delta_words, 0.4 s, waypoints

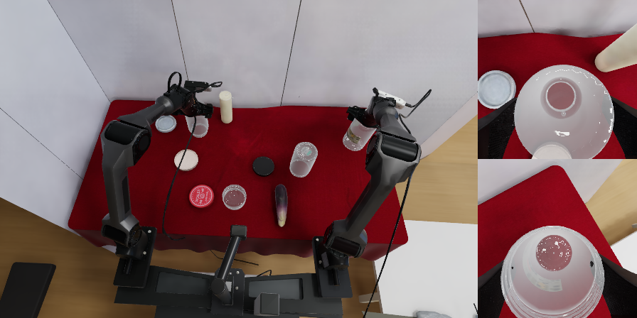R 475 837 637, 22 89 40, 86 1 -51, 88. L -175 847 697, 4 90 44, 99 1 -11, 100. Camera 976, 0 87 50, 100 0 0

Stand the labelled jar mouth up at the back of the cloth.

R down 4 near 1 tipaway 0 open 12 L tipaway 0 close 28
